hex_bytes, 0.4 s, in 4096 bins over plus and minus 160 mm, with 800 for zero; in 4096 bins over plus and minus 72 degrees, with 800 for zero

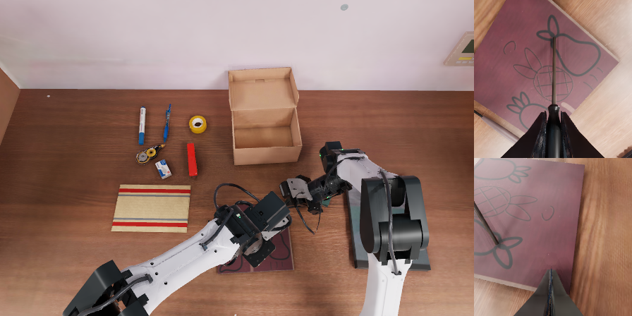R 115 899 315, -75 63 -19, -24 1 97, 0. L 28 824 195, 15 98 13, 65 0 -76, 13. Camera 921, -2 89 46, 100 2 0

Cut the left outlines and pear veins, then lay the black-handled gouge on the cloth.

8008008008008057F7FFF89D71A7CB8328247B6FFF
